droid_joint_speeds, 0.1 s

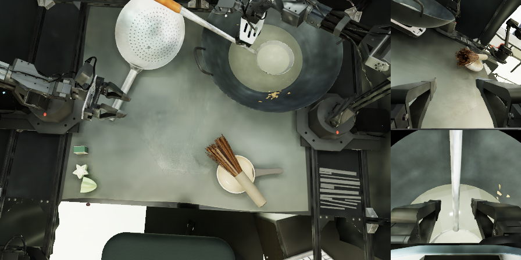R joints -38 0 16 6 61 -26, 226 -145 157, 6 25 -97, 97 -23 0, 40. L joints -6 -45 84 2 -26 -28, -29 194 156, -11 -97 -21, -88 0 47, 54. Camera -284 -27 1012, 22 1 -98, 6 -100 1

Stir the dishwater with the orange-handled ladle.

[0.02, 0.13, 0.13, 0.01, -0.26, -0.01, 0.27, 0.00, 0.00, 0.00, 0.00, 0.00, 0.00, 0.00]
